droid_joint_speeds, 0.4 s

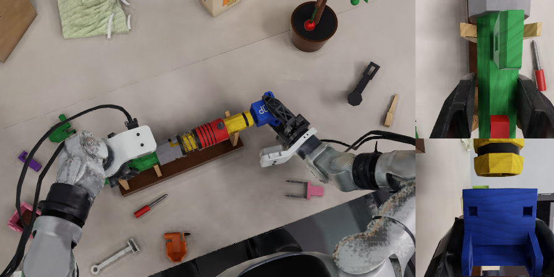R joints -50 -63 100 -4 -1 18 -56, 346 -154 85, 92 40 1, -1 0 100, 40. L joints -83 61 -88 13 -39 27 -61, 313 129 85, 1 -33 -94, -100 -6 1, 30. Camera 66 65 940, 28 -10 -96, -33 -94 0

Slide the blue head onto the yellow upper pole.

[-0.05, 0.01, 0.04, 0.20, -0.12, -0.32, 0.01, 1.00, 0.00, 0.00, 0.00, 0.00, 0.00, 0.00, 0.00, 1.00]
